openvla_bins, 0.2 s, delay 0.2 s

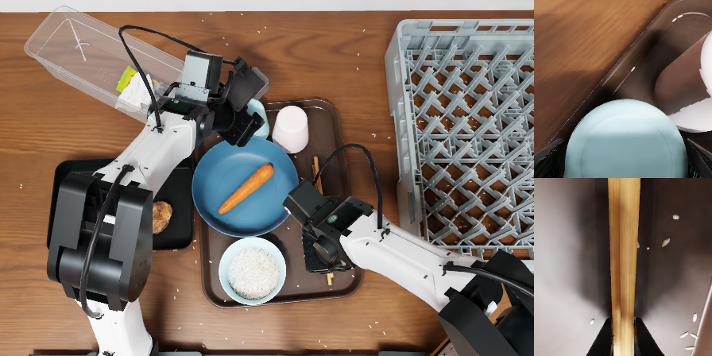R 114 148 867, 3 33 94, 100 -10 0, 10. L -36 -124 901, 47 -14 87, 69 68 -26, 61. Camera 889, -1 -33 -94

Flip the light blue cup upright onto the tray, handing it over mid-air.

128 129 129 123 129 127 0 128 128 128 128 128 128 53
